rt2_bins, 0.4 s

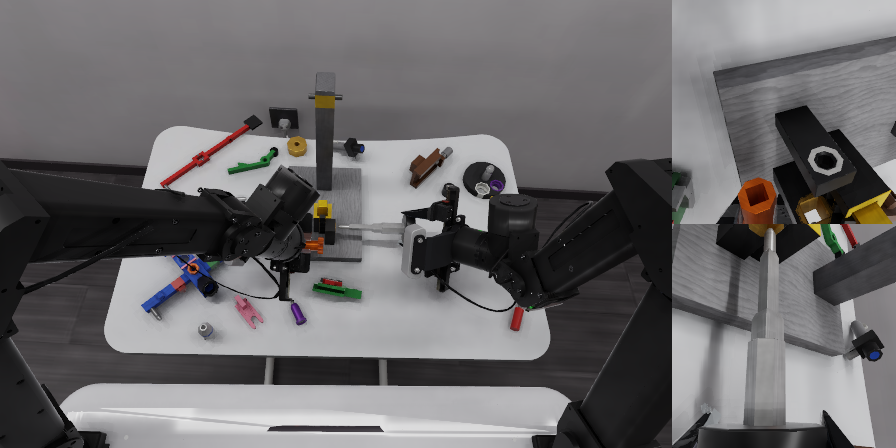R 347 -138 58, 51 70 -50, 70 -1 71, 50. L 310 34 64, 36 -27 -89, 92 -2 38, 17. Camera 0 -1 700, 48 -2 -88, 1 -100 3

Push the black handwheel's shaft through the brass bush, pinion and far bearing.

0 128 128 128 128 128 128 230 132 128 128 128 128 128 255
